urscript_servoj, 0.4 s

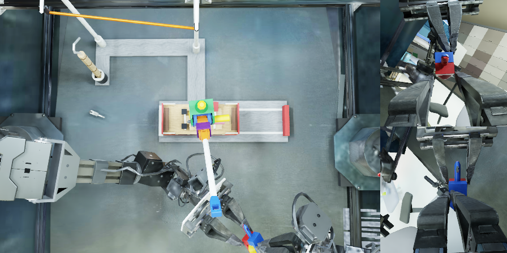R joints 45 -17 27 137 -52 -59, -188 -125 250, 1 74 -68, 55 -56 -61, 0. L joints -7 33 18 25 -77 -53, -177 -96 207, -53 -77 36, -55 63 55, 25. Camera -3 4 857, 8 2 -100, 1 -100 -2
servoj([0.7799, -0.2998, 0.4739, 2.3907, -0.8997, -1.0268]) # right
rq_move(255) # right
servoj([-0.1307, 0.5822, 0.3174, 0.4357, -1.3373, -0.9187]) # left
rq_move(143) # left

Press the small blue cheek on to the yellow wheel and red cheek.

servoj([0.7653, -0.2829, 0.4923, 2.3945, -0.8882, -1.0221]) # right
servoj([-0.1173, 0.5698, 0.3119, 0.4542, -1.3239, -0.9364]) # left
rq_move(255) # left
